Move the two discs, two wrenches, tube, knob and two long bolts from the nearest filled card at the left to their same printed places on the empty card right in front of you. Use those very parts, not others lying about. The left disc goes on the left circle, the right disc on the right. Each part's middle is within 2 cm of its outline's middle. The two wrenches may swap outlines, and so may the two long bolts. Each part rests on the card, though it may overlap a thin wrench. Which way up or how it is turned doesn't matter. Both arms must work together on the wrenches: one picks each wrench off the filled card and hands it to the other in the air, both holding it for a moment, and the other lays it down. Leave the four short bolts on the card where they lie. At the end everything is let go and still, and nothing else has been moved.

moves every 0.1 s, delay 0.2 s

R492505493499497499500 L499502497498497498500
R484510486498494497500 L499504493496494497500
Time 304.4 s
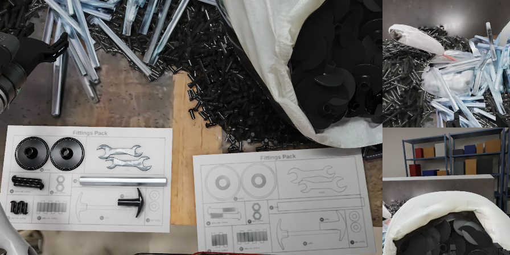C576 R587688325475525594597501526062e578681205 L427719352521558579596504472062e434678239

R478515480497492496500 L499506490495492496500
R476516478496491496500e510492476 L499508488494491495500
R474517477496491496500e514489473 L498508487493491494500e498502492
R490510485497496496500 L500505492496495496500e492500492
R488510486497495497500 L495504492496494498500
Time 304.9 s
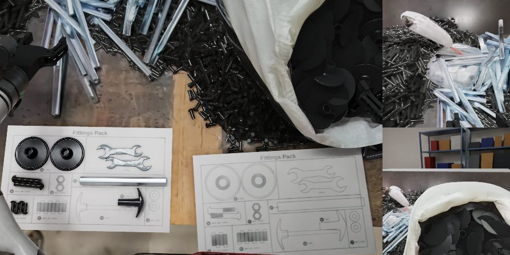C576 R575694316463531588592496540062e579679199 L427721348515563576599493486062e436679238

R480513482497492496500 L495505490495491496500
R474517477496491496500e509490482 L498507488494491495500
R485510486498495497500e512490484 L500505492496494496500e494500495
R488511486498495496500 L500505493496494497500e491499494
R480514484497492496500 L494505490495492496500
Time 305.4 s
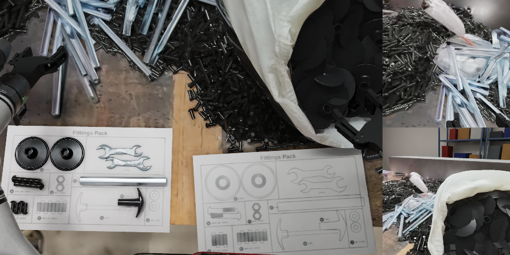C576 R566700308456537582587493550062e582676192 L427724344511568572599485499062e436680236

R473517480496490496500 L494506488494491495500
R484510487498494497500e508493492 L498504492496494497500
R483510488497494497500e509493492 L500504493496494497500e493499498
R479514485497493495500 L500505490495492495500e491498497
R472516482497491495500 L494506487494491495500
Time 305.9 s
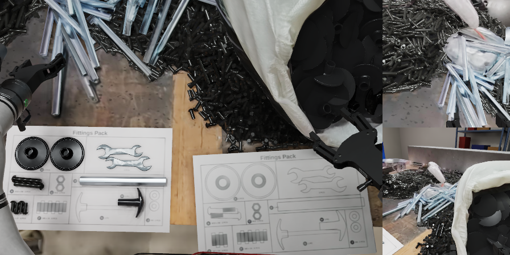C576 R557706301448544574579491561062e585674188 L426726339507573568596478514062e435680235

R483510489498494497500 L496504492496494497500
R482510491498494497500e508497500 L498504493496494497500
R475514488497492496500e509497502 L499505491494492495500e491497500
R470516485496490495500 L499506488493490495500e488496500
R483509493498494496500 L495503493496494498500
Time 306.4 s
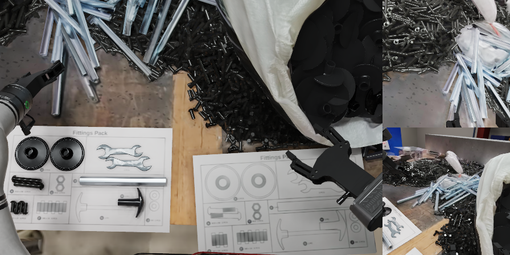C576 R544714293442551564569490571062e586673188 L425728334504579562591471530062e433679234

R480508493498494497500 L495504492496494498500
R473512491497492496500 L497506490495492495500
R466514489497490496500 L498506488494491494500e492497501
R480508495499494497500e506501508 L500504493496494496500e489496500
R479508495498494497500e507502510 L497504492496494498500
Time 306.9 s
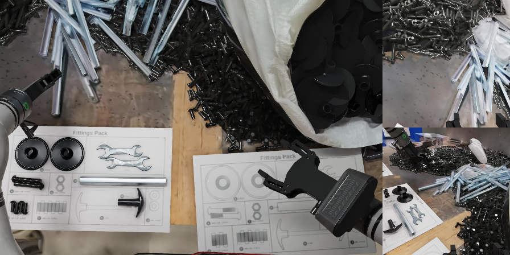C576 R532720288438559552558489581062e587674191 L423731329502584555583467546062e431678235

R475513493498492495500 L496505489494492496500
R467513491497490496500 L498506488493491495500
R479508496498494498500 L499503494496494497500
R479509496499494497500e505503517 L499504493496494498500e492497500
R473514493497492496500e505504523 L498506489494490498500e491496500
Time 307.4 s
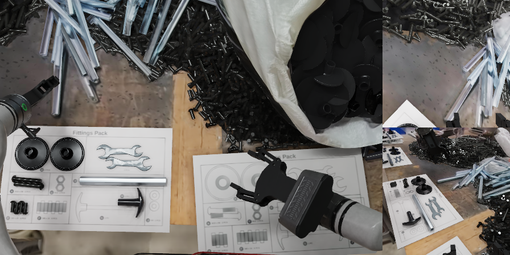C576 R520725284436564542547490588062e586677198 L422733325501588548574467558062e428677236

R468515492497490495500 L495507486493489498500
R480508497499494497500 L496504491496494499500
R477507495499493497500 L498504492496494499500
R473513493497492496500e501503530 L498506489494491498500
R465513491496490496500e500503537 L499507487493490498500e494496504
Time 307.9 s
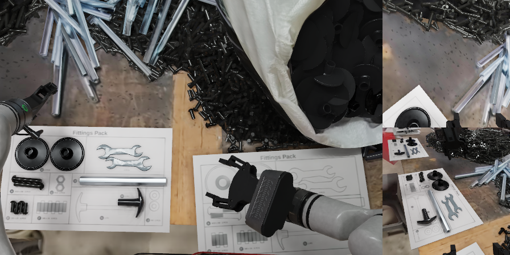C576 R509732280436570532536491593062e585679208 L421736320498592540563470572062e426676238

R481508498499493497500 L499504492496493499500e491495501
R479508496499494497500 L496503492496494499500
R472513493498492496500 L496505489494491498500
R464513491497490496500e490499541 L498507486493489497500
R477507496498494498500e502495535 L499504492496493499500
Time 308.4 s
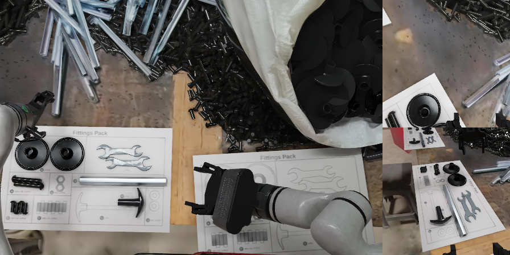C576 R495738276437576519522494597062e582681221 L420739314496595530549476584062e425675239

R480507497500493497500 L499505491496494499500e495496503
R475513494498492496500 L499506489494491498500e494495505
R467512491497490496500e478493537 L496505488493490498500
R477506494498493498500e490491532 L498503493496494498500
R482504497499494498500 L498504490495491498500
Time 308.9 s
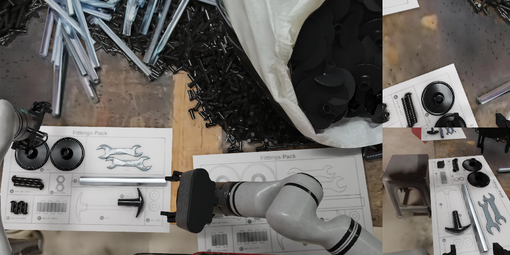C576 R482745272441580506509499600062e575679235 L420741309495598520534483592062e425674242

R484507497499495498500 L497507486493488497500
R484504496499496499500 L498506488494491498500
R491501498e499490520 L498505490494492498500
R497500500e507488521 L498504490494491498500e495495505
R502501504 L498503492496492499500e494495504
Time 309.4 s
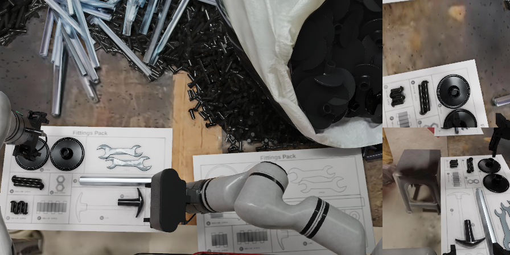C576 R474747270442581500503501600062e570677244 L419744303497600510518491598062e425673244

R502501503 L498503493497494499500
L499503494497496499500
Re504490514 L499502494496496499500
Re505488517 L499502495497495499500
R501499503 L499503494497494498500
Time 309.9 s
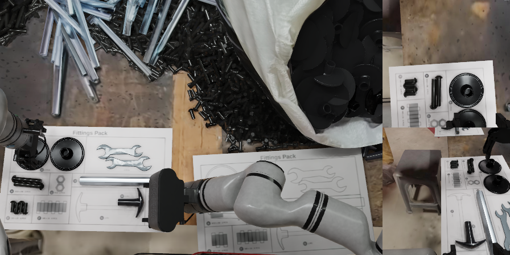C576 R475747270442582501503501600062e571674249 L418746299499600503507498600062e424671246

L500502496498497499500
R499500498
hold
hold
hold
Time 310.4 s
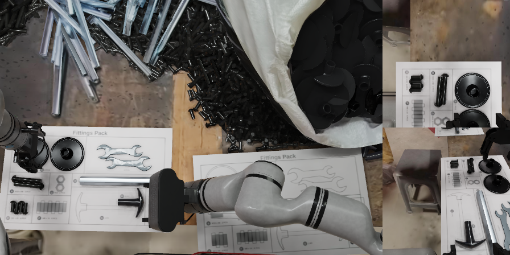C576 R475747271442582501502500600062e572672252 L418747298500600500503500600062e424671247

hold
hold
hold
R489504501500500500466 L488500502500500500474
R479507503500500500466 L476500504500500500474
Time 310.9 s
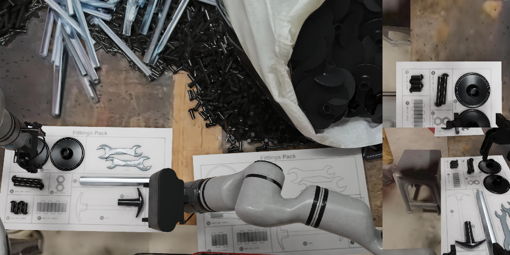C576 R475747271443582501502500600062e571671253 L418747298500600500503500600062e423670247

R471509503500499500477 L476505505500499500483
R473509502500499500494e473491513 L485509504
R479506499e481489514 L493509503
R489508501 L496510502
R496512500 L499512502
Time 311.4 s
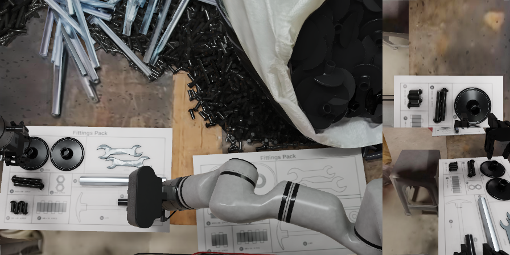C576 R465752272443582501502500600028e562670255 L410750299500600499502501600036e421668249

R499512499 L501513501
R498507498e497494507 L501508500
R499506498e498492509 L500506500
R500506503 L499507500
R501507502 L500509499
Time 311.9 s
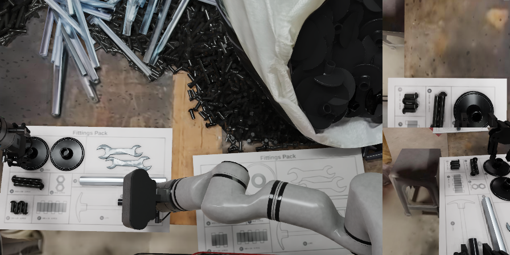C576 R463756272443582500501500600028e558668257 L409754299500600500502500600036e421668249

R500507499 L501508501
R499507498e496496504 L501508500
R500506499e497494506 L500506500
R500501502 L500503500
R501500502
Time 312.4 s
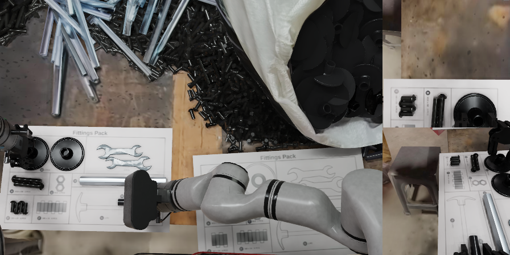C576 R463759272443582500501500600028e557667258 L410758299500600500502500600036e422668249

hold
hold
hold
R500501500500500500472 L499501500500500500463
R500501500500500500472 L500501500500500500463
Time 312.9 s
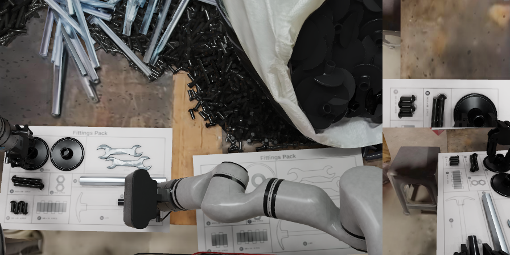C576 R464759272443582501502500600028e557666259 L409758299500600500502500600036e422668249

R500500500500500500483 L500500500501500500476
R500500500500500500485 L500500500501500500481
R500500500500500500485 L500501498500500500481
R500500500500500500485 L500500499499500500481
R500487499 L499487500
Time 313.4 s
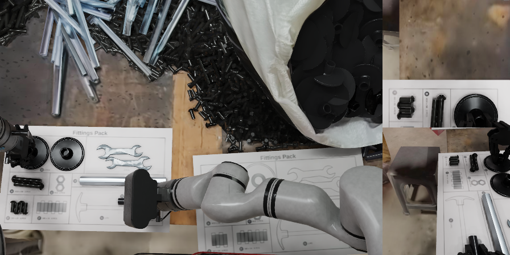C576 R464759272443582501502500600015e558665260 L409758299500600500502500600019e422668249

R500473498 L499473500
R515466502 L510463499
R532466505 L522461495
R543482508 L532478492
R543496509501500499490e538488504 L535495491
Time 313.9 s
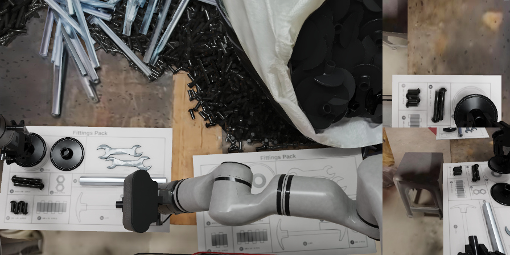C576 R468746270442582500501501600015e565662263 L414744299500600500502500600019e422669248

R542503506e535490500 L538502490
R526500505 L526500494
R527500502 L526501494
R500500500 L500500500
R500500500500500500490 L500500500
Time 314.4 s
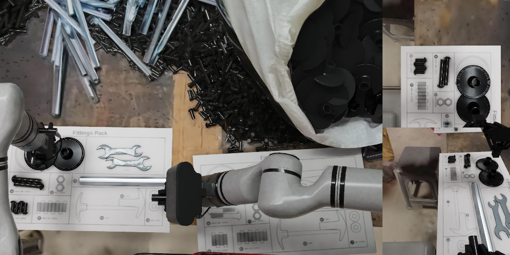C576 R484745272442582500500500600015e579658265 L428743296500600500502500600000e427672247

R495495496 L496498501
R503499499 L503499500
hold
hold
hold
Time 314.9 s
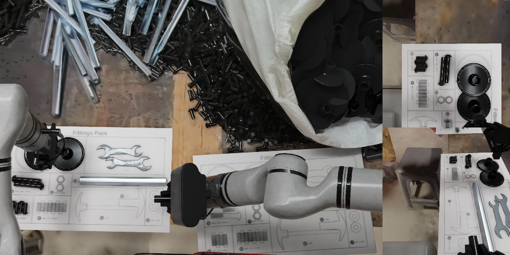C576 R484745272442582500500500600015e582657264 L428743296500600499502501600000e427673247

R513500499 L490505502500499499536
R525500498 L479510505500499498536
R535502500 L473512506501499498528
R537501499 L474512507501500497509
R538500498 L476513506501500497500
R538500497500500500490e531495482 L483511506
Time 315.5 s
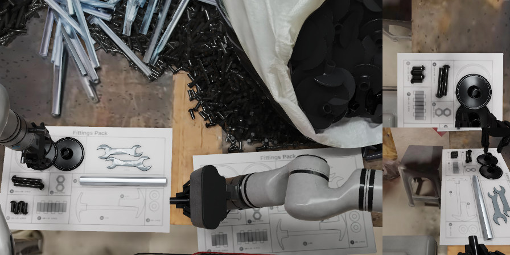C576 R495745271442582500499500600015e591655261 L420748297504600499502501600035e424671247

R538500497e530495479 L492511504
R539501495 L497512503
R538500495 L498512502
R538500494 L500512502
R538500494500500499490 L501513501
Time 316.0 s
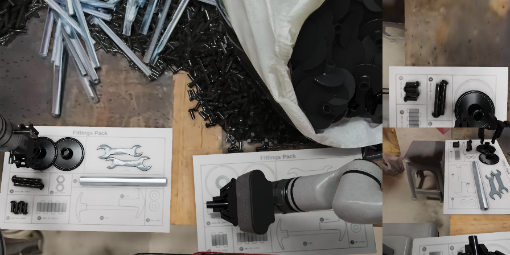C576 R514745269442582499498500600015e605651253 L414754299505600500501500600035e422669248

R538500494e522493474 L501508501
R537500494e521496471 L500503501
R538501491
R538501492
R539501494
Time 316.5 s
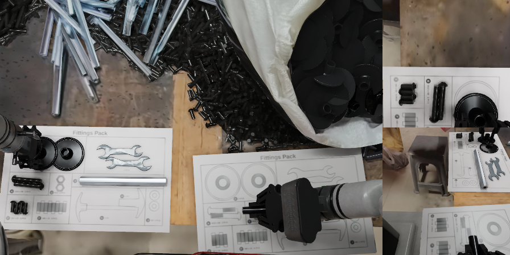C576 R532745265442582499496499600015e616646242 L415758299505600500501500600035e423669248

R539501492
R539501492498501499490
R538501492
R537500493
R537501492e505499476
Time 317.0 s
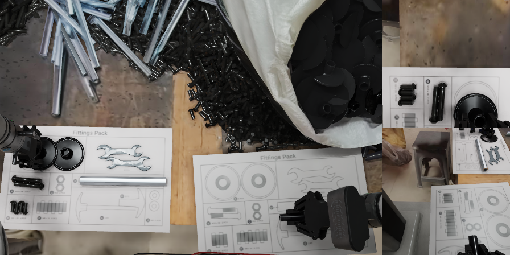C576 R551745262443582498496499600015e622642231 L415758299505600500502500600035e423669248

R538502492500500500490e503501478
R534503490
R520501494
R512508497
R510515499
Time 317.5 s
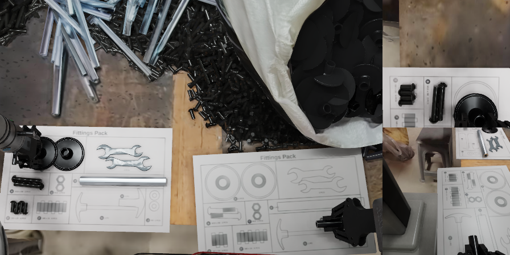C576 R567746259443582498496500600015e624642223 L415758299505600500502500600035e423669248

R509516497
R504510499
R502509500
R500509501
R498508501
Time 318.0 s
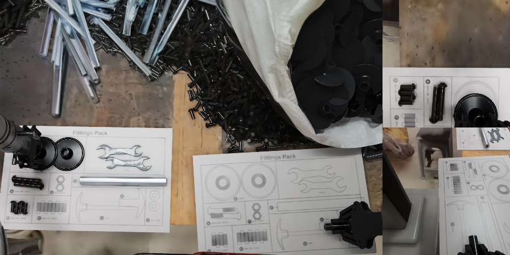C576 R571752258443582498496500600015e622646222 L415758299505600500502500600035e423669248

R498507501
R499508500
R500508500
R499506501
R499503501
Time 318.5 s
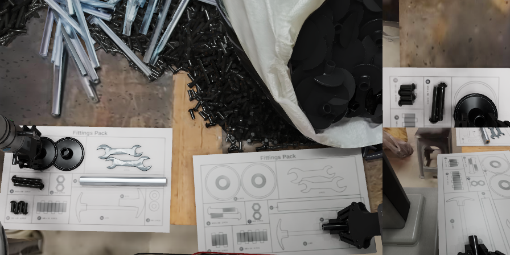C576 R571756258443582498496500600016e621649223 L415758299505600500502500600035e423669248

hold
hold
hold
R500500501500500500514 L500500500500500500464
R500500501500500500509 L500500500500500500464
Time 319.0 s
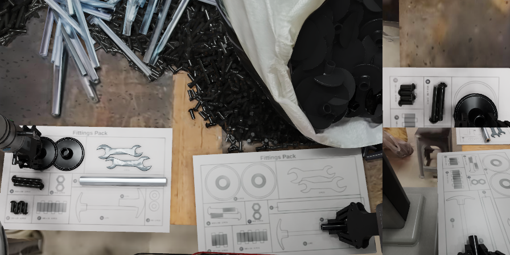C576 R571757258443582498496500600016e620650223 L415758299505600500502500600035e423669248

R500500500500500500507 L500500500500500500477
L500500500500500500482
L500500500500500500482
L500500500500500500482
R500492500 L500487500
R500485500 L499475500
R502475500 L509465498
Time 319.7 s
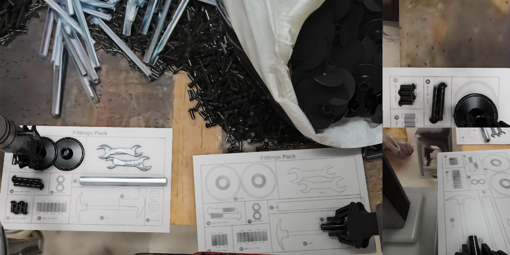C576 R570755258443582498496500600024e621648223 L415756299505600500502500600019e423669248

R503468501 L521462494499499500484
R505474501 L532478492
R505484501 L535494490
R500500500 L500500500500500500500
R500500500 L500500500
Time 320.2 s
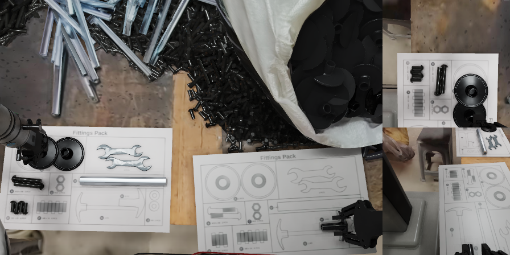C576 R570744258443582498496500600024e625641221 L426743298505600500502499600000e424670247

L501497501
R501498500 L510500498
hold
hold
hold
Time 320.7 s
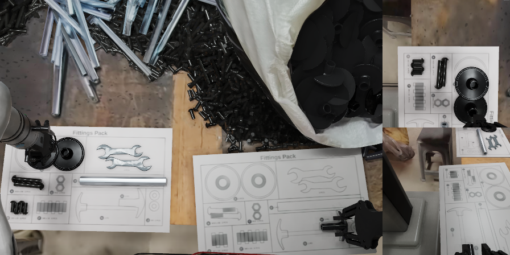C576 R570744258443582498496500600024e625640221 L426743298504600501502499600000e425671247

hold
L490506500499500499532
L481512502499500499532
L476515505500500499524
L480514506501500499506
L483512505
L490511504
L495511503
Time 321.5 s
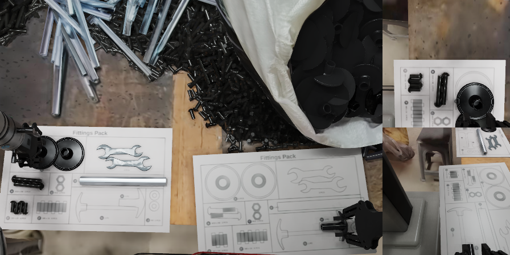C576 R570744258443582498496500600024e625640221 L416750298506600499502501600031e422669248

L498510503
L499506502
L500505502
L500506501
L501507501
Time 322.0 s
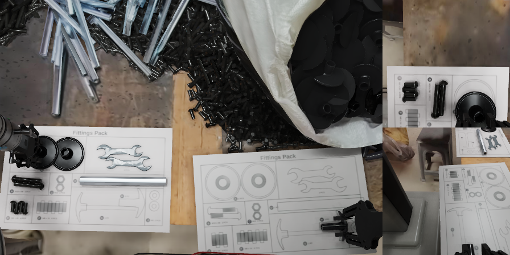C576 R570744258443582498496500600024e625640221 L415755299506600500501500600031e422669249

L500507501
L500507501
L500504501
hold
hold
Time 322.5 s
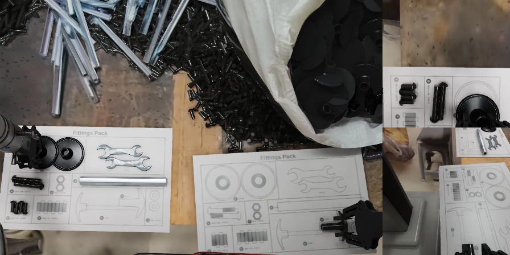C576 R570744258443582498496500600024e625640221 L415758299506600500501500600031e423669249

hold
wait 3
L500500500499500500469
L500500500499500500469
L499499501500500500480
L499500500500500500482
